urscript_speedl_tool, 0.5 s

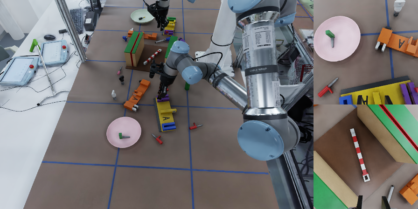R 22 799 1231, -11 99 6, -56 -11 82, 34. L 13 835 656, -29 95 -10, 5 11 99, 40. Camera 1026, 0 82 58, 100 0 0

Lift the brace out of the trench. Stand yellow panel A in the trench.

speedl(in_tool([0.016, 0.000, 0.016, 0.08, 0.10, -0.14]), a=5) # right
rq_move(156) # right
speedl(in_tool([-0.046, 0.009, 0.013, 0.01, 0.15, -0.08]), a=5) # left
rq_move(139) # left
